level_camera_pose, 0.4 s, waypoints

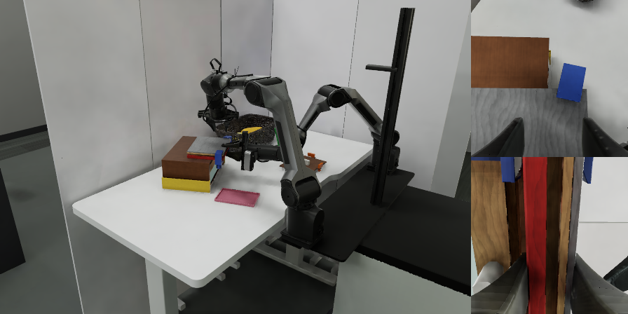R -35 513 1301, -99 -1 16, 1 -100 0, 26. L -52 445 1345, 9 84 53, 99 -1 -15, 37. Camera 636, 0 38 92, 100 -1 0
R491628575401499516501400500026 L487611586509584553599499485037

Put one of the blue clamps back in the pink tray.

R491628575401499516501400500000 L490614596507584554599500486038
